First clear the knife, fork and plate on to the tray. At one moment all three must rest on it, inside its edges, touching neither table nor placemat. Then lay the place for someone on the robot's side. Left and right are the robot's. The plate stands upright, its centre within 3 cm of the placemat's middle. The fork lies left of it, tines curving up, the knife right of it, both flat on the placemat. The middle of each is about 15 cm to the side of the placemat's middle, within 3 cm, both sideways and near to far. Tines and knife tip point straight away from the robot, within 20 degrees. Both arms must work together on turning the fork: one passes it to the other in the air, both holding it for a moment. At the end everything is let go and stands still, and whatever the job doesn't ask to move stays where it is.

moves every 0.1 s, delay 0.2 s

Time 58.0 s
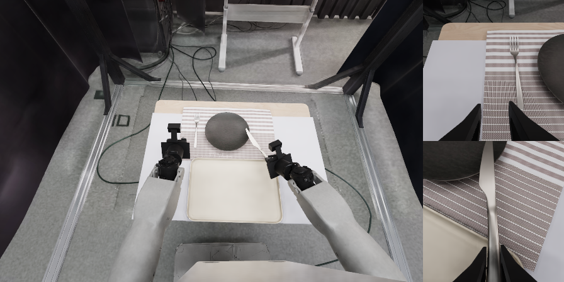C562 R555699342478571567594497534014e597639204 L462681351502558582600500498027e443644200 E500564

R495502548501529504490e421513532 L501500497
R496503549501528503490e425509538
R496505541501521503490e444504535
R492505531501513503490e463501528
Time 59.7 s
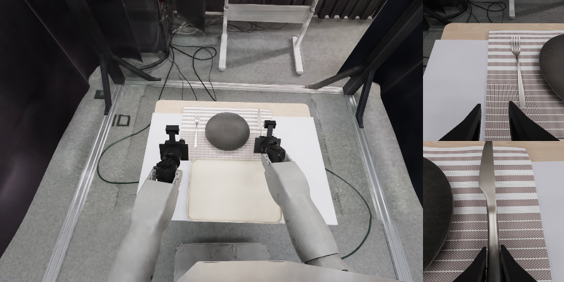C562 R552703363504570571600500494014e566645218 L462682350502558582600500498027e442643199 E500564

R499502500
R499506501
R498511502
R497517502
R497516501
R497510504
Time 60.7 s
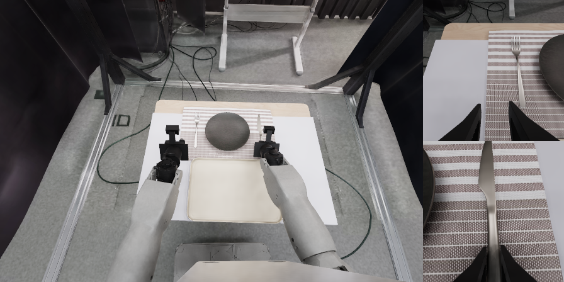C562 R553712362505571570600500493014e566645220 L462682350502558582600500498027e442643199 E500564

R498497502500499500515
R498498502
R498498501
R498498501
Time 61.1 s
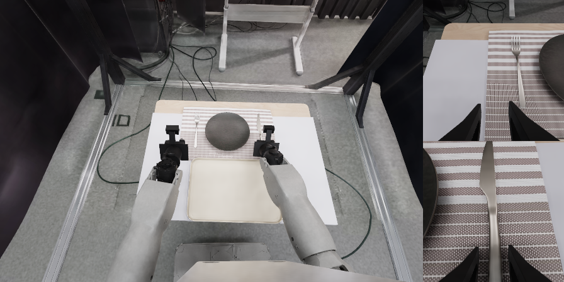C562 R553711362504571571600500494028e566645220 L462682350502558582600500498027e442643199 E500564

hold
R499493499
R500487498
R502477493
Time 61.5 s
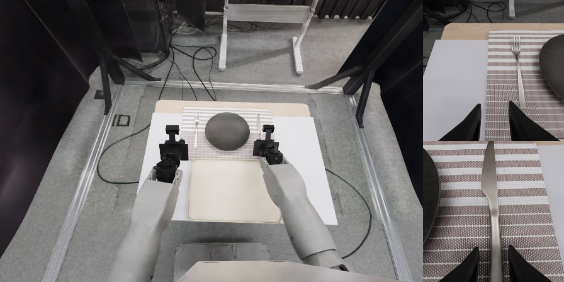C562 R553711363504571571600500494028e566645220 L462682350502558582600500498027e442643199 E500564

R504465491502500500500
R513461482505500500500
R525463473506499499500
R535465467507499499500
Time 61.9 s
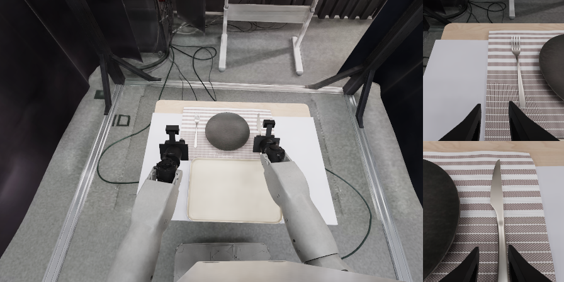C562 R551697362502567574600501496028e568645215 L461682350502558582600500498027e442643199 E500564

R537465466509498499500
R528474473507498499500
R518483479504498499500
R509491489
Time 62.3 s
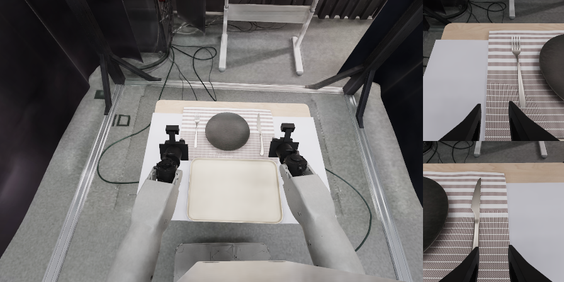C562 R565684351502558581600500498028e577644202 L462682350502558582600500498027e442643199 E500564

R501496496
R497497499
R498497500
R499497500
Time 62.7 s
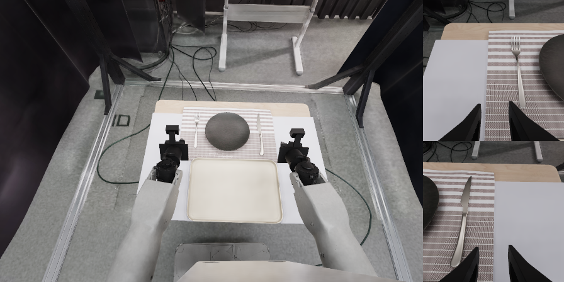C562 R569684348502558581600499498028e582642196 L462682350502558582600500498027e442643199 E500564

R499497500
R499498500
R499498500
hold
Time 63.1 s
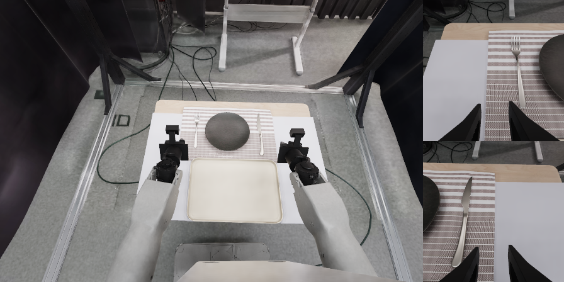C562 R569683348502558581600499498028e582642196 L462682350502558582600500498027e442643199 E500564

hold
hold
hold
hold
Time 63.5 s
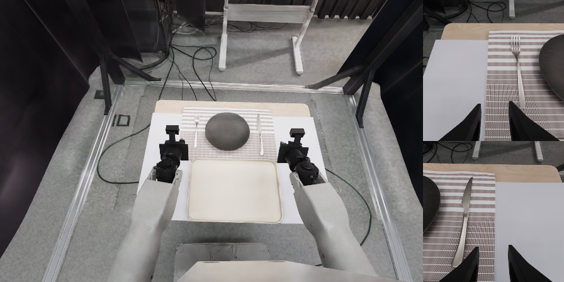C562 R569683348502558581600499498028e582642196 L462682350502558582600500498027e442643199 E500564

hold
hold
hold
hold
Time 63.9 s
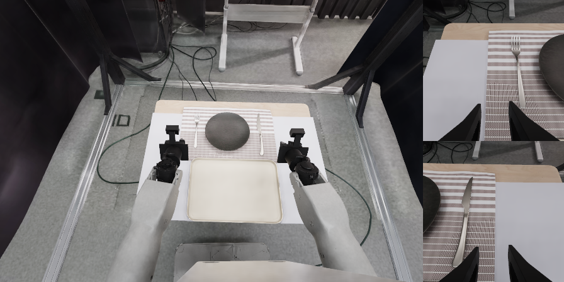C562 R569683348502558581600499498028e582642196 L462682350502558582600500498027e442643199 E500564

done
